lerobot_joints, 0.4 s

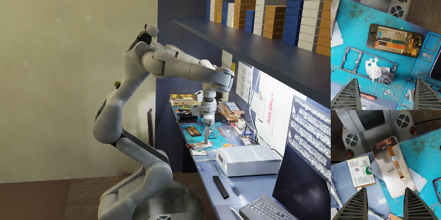R joints 33 -33 -111 -125 -12 -24 73, 336 -22 62, -1 -2 -100, 33 94 -2, 80. L joints -17 71 86 -120 19 -19 -78, 400 234 80, 0 0 -100, -34 94 0, 119. Base. Camera -119 -1678 867, 12 93 -34, 99 -12 0
{"right_j1.pos": 33.4, "right_j2.pos": -32.8, "right_j3.pos": -110.6, "right_j4.pos": -124.8, "right_j5.pos": -11.7, "right_j6.pos": -24.1, "right_j7.pos": 73.1, "right_grip.pos": 67, "left_j1.pos": -17.3, "left_j2.pos": 70.7, "left_j3.pos": 85.9, "left_j4.pos": -119.8, "left_j5.pos": 19.4, "left_j6.pos": -19.1, "left_j7.pos": -78.2, "left_grip.pos": 99, "forward.pos": 0.0, "left.pos": 0.0, "turn_left.pos": 0.0}

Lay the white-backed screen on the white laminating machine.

{"right_j1.pos": 37.9, "right_j2.pos": -23.8, "right_j3.pos": -117.8, "right_j4.pos": -121.5, "right_j5.pos": -11.7, "right_j6.pos": -13.6, "right_j7.pos": 68.3, "right_grip.pos": 68, "left_j1.pos": -17.3, "left_j2.pos": 70.7, "left_j3.pos": 85.9, "left_j4.pos": -119.8, "left_j5.pos": 19.4, "left_j6.pos": -19.1, "left_j7.pos": -78.2, "left_grip.pos": 99, "forward.pos": 0.0, "left.pos": 0.0, "turn_left.pos": 0.0}
